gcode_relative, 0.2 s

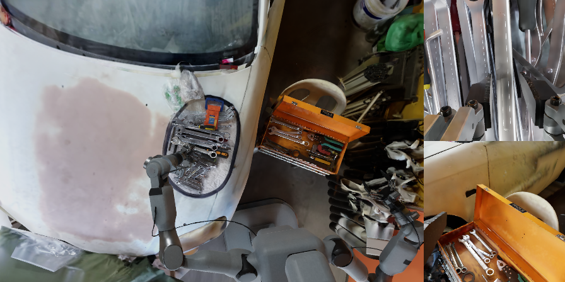R 300 -457 132, 90 35 -26, 36 -93 -1, 100. L 568 367 58, 27 -45 -85, -73 48 -48, 26. Camera 514 274 1492, 5 -1 -100, -16 -99 0

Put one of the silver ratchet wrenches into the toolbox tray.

T2 G91 G1 X1.1 Y-2.2 Z-3.8 A0.0 B0.0 C0.0 S26.5
